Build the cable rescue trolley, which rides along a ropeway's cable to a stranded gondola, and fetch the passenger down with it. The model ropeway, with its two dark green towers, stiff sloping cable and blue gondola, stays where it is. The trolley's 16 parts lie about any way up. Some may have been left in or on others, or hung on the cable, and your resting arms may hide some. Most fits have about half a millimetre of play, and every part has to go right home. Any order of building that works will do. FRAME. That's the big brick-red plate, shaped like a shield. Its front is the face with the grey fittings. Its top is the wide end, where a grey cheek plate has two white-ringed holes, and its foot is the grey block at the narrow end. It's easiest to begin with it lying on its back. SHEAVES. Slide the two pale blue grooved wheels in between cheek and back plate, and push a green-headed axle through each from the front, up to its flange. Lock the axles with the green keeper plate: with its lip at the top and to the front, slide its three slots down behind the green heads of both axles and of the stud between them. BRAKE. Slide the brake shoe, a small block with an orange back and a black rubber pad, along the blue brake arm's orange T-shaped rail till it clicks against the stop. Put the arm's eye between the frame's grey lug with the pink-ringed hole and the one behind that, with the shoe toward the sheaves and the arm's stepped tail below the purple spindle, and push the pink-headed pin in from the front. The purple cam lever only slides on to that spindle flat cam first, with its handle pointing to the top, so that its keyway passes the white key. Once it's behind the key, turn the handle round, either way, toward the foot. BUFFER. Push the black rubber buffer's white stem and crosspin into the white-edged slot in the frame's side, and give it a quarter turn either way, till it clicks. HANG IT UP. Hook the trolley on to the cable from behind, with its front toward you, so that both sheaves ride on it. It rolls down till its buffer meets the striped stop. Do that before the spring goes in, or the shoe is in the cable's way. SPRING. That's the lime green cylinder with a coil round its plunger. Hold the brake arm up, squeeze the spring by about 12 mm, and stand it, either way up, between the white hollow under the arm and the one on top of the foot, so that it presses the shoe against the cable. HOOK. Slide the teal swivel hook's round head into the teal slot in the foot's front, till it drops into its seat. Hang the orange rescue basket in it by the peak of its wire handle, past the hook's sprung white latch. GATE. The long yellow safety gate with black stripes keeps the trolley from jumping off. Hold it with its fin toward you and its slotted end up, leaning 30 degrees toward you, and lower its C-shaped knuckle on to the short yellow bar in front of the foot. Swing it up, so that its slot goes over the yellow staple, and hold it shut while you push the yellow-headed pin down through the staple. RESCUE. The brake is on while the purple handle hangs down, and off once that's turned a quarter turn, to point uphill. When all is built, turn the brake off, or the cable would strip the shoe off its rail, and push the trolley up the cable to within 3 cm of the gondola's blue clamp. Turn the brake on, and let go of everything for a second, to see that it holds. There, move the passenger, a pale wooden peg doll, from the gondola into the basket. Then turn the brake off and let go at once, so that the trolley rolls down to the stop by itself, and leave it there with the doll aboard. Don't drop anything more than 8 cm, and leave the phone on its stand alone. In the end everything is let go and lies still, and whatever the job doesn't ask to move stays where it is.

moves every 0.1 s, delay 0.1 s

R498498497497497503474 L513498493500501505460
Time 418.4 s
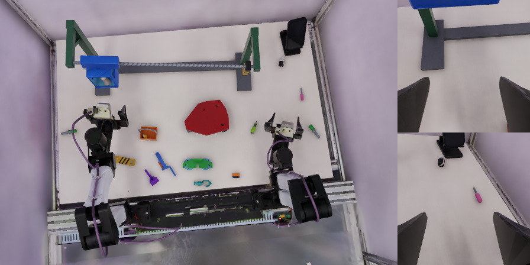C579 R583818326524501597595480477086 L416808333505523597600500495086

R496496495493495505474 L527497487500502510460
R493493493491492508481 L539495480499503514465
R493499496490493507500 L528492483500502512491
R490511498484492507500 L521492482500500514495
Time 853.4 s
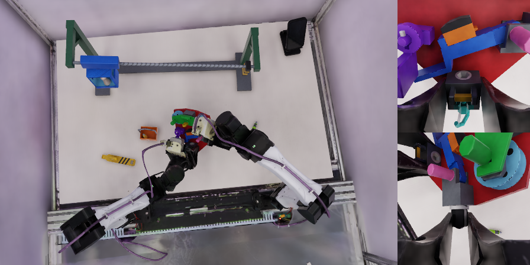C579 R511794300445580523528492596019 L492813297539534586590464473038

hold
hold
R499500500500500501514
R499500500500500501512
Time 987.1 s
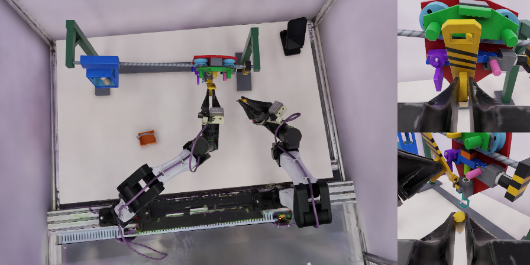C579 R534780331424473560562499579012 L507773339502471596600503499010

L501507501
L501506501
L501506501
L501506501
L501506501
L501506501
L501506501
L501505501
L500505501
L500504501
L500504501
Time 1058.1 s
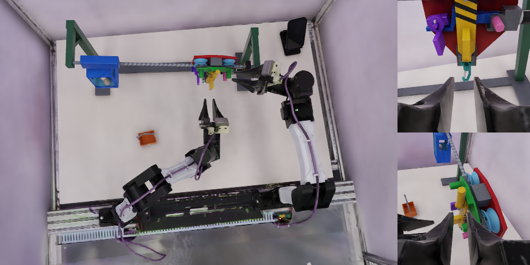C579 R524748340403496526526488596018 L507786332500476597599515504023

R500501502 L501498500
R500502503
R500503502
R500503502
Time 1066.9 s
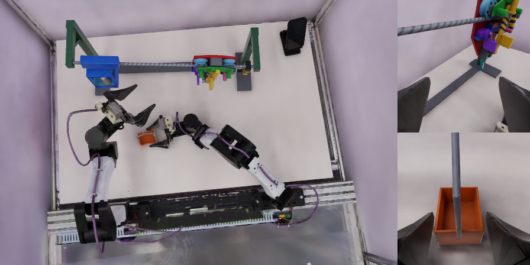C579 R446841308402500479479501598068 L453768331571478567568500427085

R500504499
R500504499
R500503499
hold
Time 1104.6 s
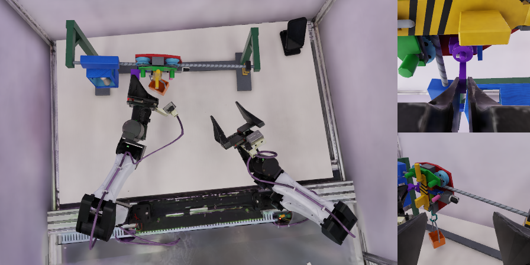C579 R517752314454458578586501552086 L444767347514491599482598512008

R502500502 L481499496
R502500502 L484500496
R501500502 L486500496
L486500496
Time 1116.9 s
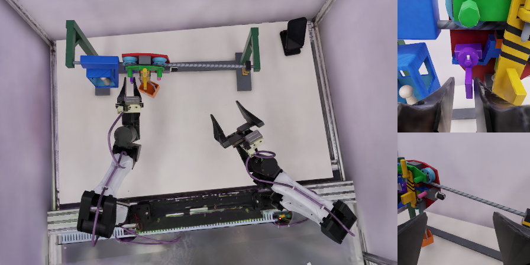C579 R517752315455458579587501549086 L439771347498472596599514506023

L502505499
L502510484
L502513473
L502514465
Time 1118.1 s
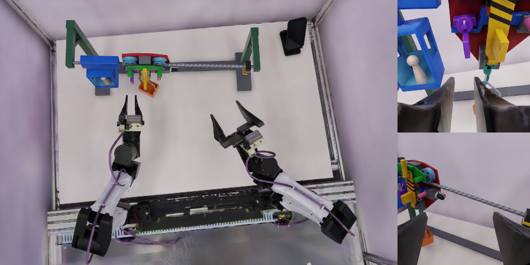C579 R517752315455458579587501549086 L440777332500475597599515504023

L500501488
L500501487
L500499490
L501499493
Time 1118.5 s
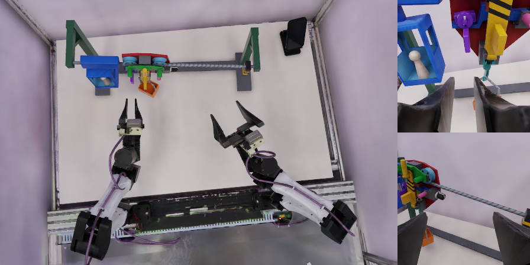C579 R517752315455458579587501549086 L440778329500474597599515504023

L500499496
L500500497
L500500497
L501500497
L501500497
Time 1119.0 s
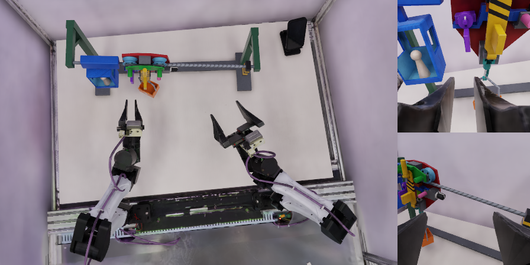C579 R517752315455458579587501549086 L440777329500474597599515505023

L501499498
L500498499
hold
hold
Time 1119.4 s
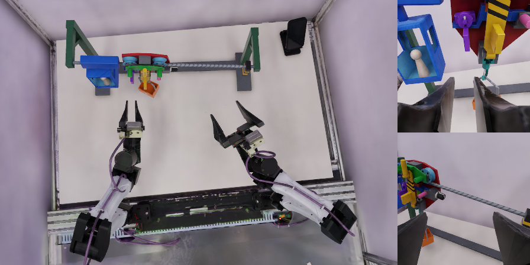C579 R517752315455458579587501549086 L440777328499473596599514505023

hold
hold
hold
hold
hold
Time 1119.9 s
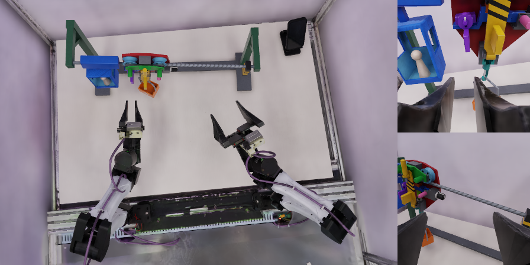C579 R517752315455458579587501549086 L440777328499473596599514505023

hold
hold
hold
hold
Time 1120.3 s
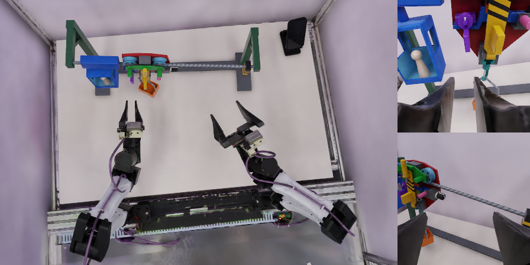C579 R517752315455458579587501549086 L440777328499473596599514505023

hold
hold
hold
hold
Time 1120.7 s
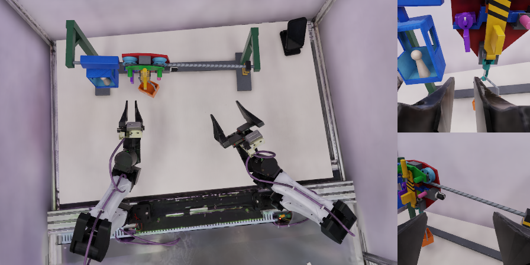C579 R517752315455458579587501549086 L440777328499473596599514505023

R490510504499496498500
R480521508497493497500
R472528512496491496500
R467531512496488496500 L488501502498500498526
R467529511497487497500 L476501504496500496526
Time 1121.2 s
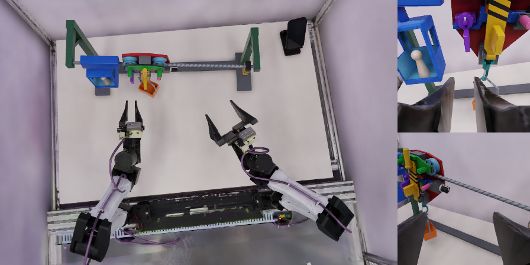C579 R510761318449466579584498554086 L440777328499473596599514505031

R470521508498487500500 L468501506495500495519
R470517507499486502500 L465502507494501493500
R469517508499486502500 L471503509493504492500
R469514508499486502500 L475502510493505492500
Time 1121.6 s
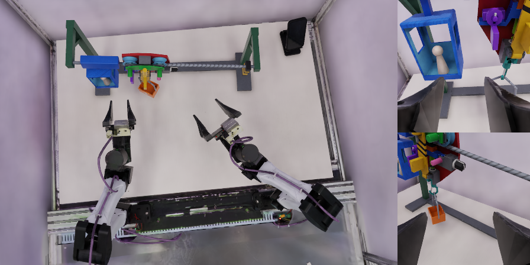C579 R500774322439475575578497563086 L427778329494477597599511509049

R469513508499486502500 L474498510494505491500
R469511507499486502500 L475498509494505491500
R471510508500487502500 L476497509494505491500
R479504505501490503500 L485497507496505493500
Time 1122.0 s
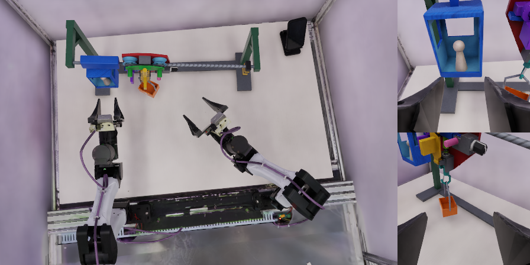C579 R491783325430481569570498571086 L417778331492483598599505509049

R483501504501491503500 L496498506497506495500
R486498503501492504500 L502500505498505496500
R486496504501493504500 L503500504498504497500
R488499504501493503500 L500497504499502497500
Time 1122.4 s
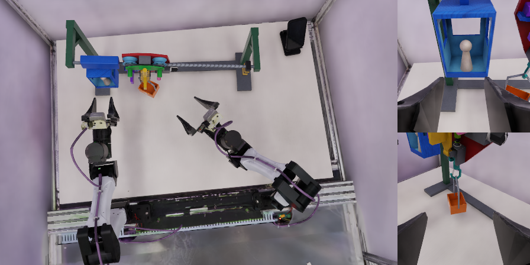C579 R485787327425483564565499576086 L416778331495485599600503506049

R490499504501494503500 L499497504500501497500
R493497503501495503500 L498495504
R494495504501496504500 L498496503
R494494503501496503500 L498499503
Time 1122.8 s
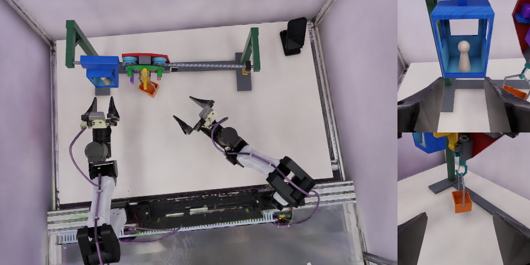C579 R483790327423485562562499578086 L416778332496485599600502505049

R494495504502496503500 L499502502
R495495504502497503500 L500502501
R497495503501497503500
R499493503502498503500
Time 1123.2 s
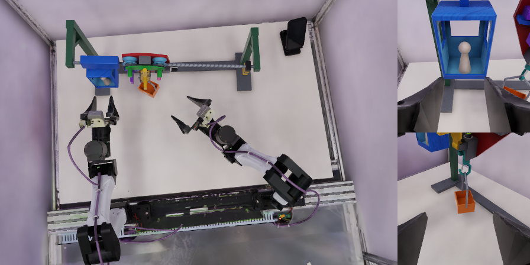C579 R480792328421486560560499580086 L416778332496486599600500504049

R501490502502498504500
R501490503502499504500
R501491503502499504500
R501491502502499504500
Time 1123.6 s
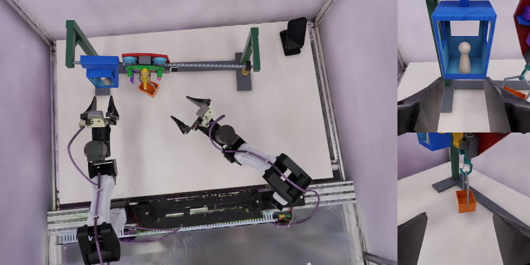C579 R480791328421486559560500580086 L416778332496486599600500504049

R501491502502499503500
R501493501
R500495500
R500498499
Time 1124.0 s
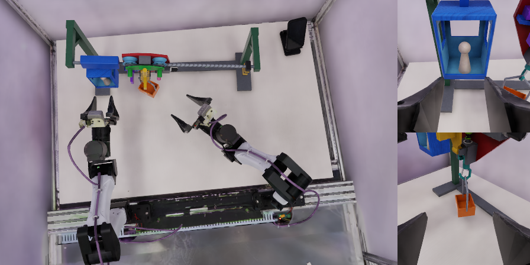C579 R480789329421482558559500581086 L416778332496486599600500504049

hold
hold
hold
L500499512500501501486
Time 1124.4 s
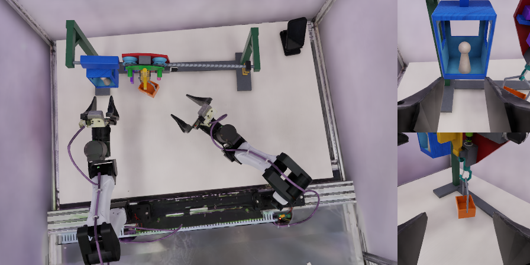C579 R480789328421482558559500581086 L416778332496486599600500504049

L500500524500501501486
L500501524500501500490
L501504525
L501501521
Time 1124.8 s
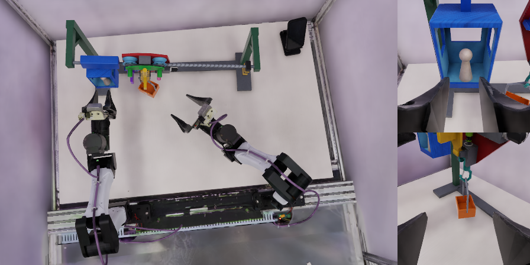C579 R480789328421482558559500581086 L415779338496488599600500504036

L501494521504501501500
L501494520504501501500
L502495516504501501500
L503494511503501501500
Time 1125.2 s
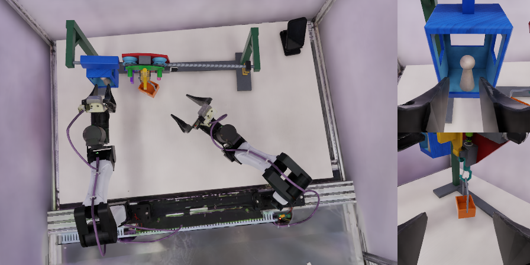C579 R480789328421482558559500581086 L414779344496488599600500505036

L503494510503501501500
L504495510503501501500
L504497510
L504499511
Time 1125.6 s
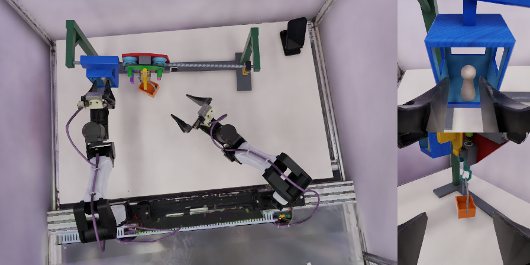C579 R480789328421482558559500581086 L414778347496487599600500505036

L505499511
L505497511
L505498508
L504499505
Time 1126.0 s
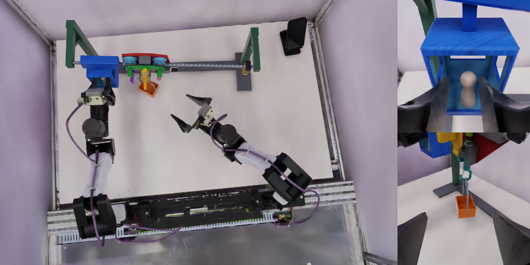C579 R480789328421482558559500581086 L414777349496487599600500504036

L504499503
L504499502
L504499502
L504499502
L504499502
L502500502
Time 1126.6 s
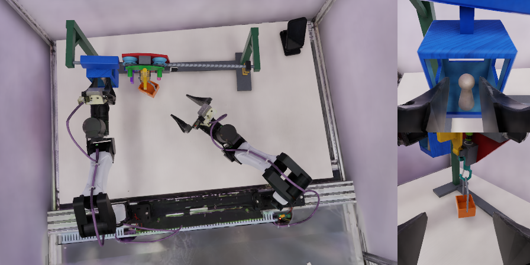C579 R480789328421482558559500581086 L415777350497486599600500503036

hold
hold
hold
hold
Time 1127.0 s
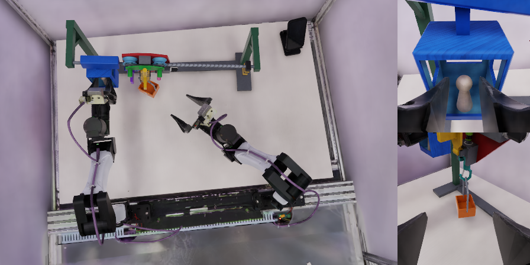C579 R480789328421482558559500581086 L415777351497485599600501503036

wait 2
L500501500500500499495
L500501500500500500495
L500501500500500500490
L500501500499500500490
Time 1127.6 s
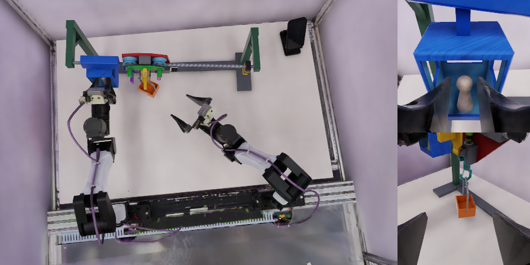C579 R480789328421482558559500581086 L415777350497485599600501503031

L500501500499500500490
L500502500499500499490
L500502500499500500490
L500502500499500500490
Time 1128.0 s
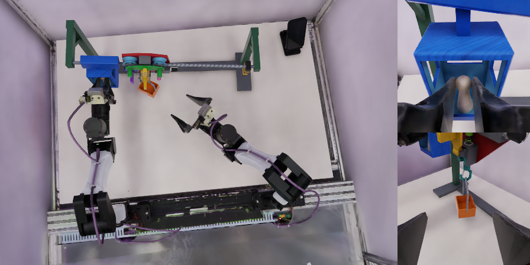C579 R480789328421482558559500581086 L415777350497485599600501503019

L500501500499500500495
L500501500499500500495
L500501500499500500495
L500501500499500500505
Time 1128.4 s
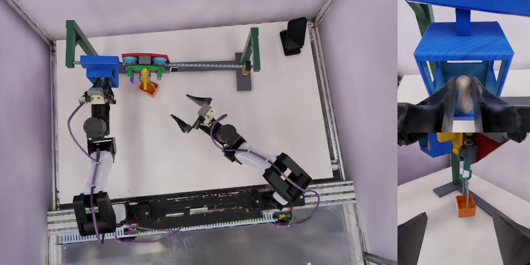C579 R480789328421482558559500581086 L415777351497485599600501503019

hold
hold
L500497499
L500493499
L500489499
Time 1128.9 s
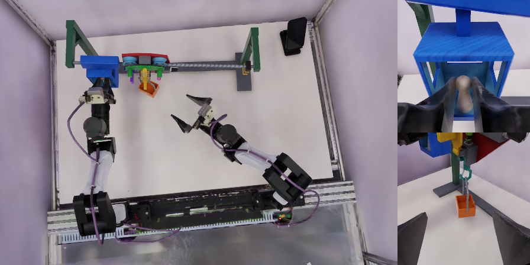C579 R480789328421482558559500581086 L415777351497486599600501503019

L500485498
L500485497
L501485496
L501487481503500500500
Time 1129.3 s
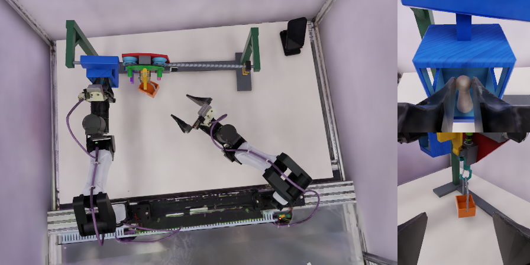C579 R480789328421482558559500581086 L415776352497488599600501503019

L500488468504499500500
L501488455504499500500
L501494449
L509507459501501500500
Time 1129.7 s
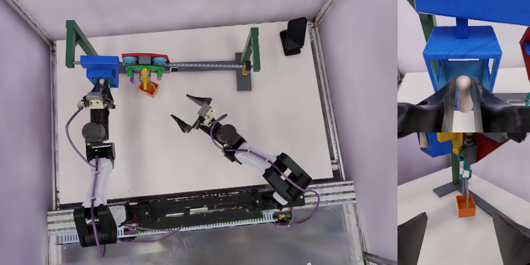C579 R480789328421482558559500581086 L416772343497485599600501503019

L517521470
L525535486497503499500
L531540497497504499500
L531533502500503500500
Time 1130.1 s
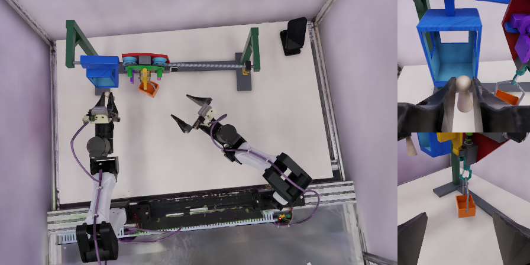C579 R480789328421482558559500581086 L423779335500488599600500500019

L529531506501504500500
L527531507502506501500
L521525505503506501500
L519524507503510501500
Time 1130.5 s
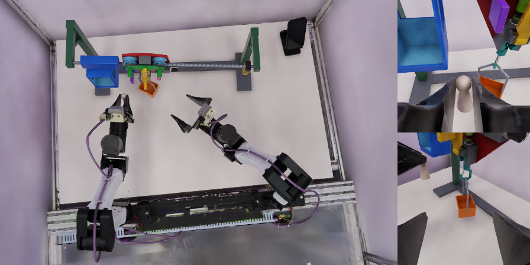C579 R480789328421482558559500581086 L432791338506492600600500494019

L518520507504513500500
L518517507504515500500
L514510502504512500500
L512505501504512500500
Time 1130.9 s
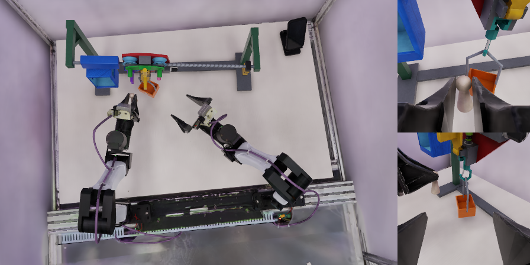C579 R480789328421482558559500581086 L438800341517495598599501483019

L510501500505510499500
L509505501504510499500
L508506502503509499500
L507502501503508499500
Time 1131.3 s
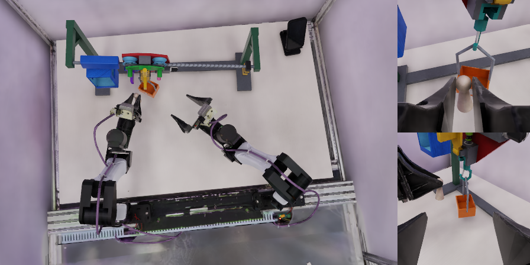C579 R480789328421482558559500581086 L440803342524495597597502476019

L506498502504508499500
L506496502504507498500
L505496503504507498500
L504496502504506498500
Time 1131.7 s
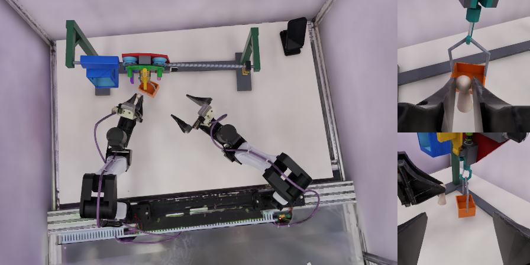C579 R480789328421482558559500581086 L442806343530497595595502470019

L503494501504504498500
L501492500504503498500
L500490500505502498500
L500490500505502498500
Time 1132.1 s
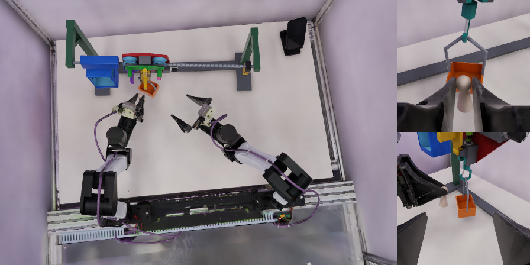C579 R480789328421482558559500581086 L443807343532497595595502468019

L500490500504502498500
L499492500504502498500
L499493500503501498500
L499495500
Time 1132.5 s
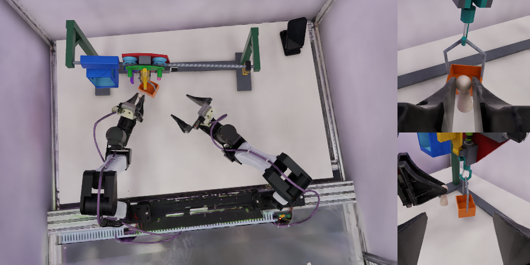C579 R480789328421482558559500581086 L443805343533494594594501467019

L500497500
hold
hold
hold
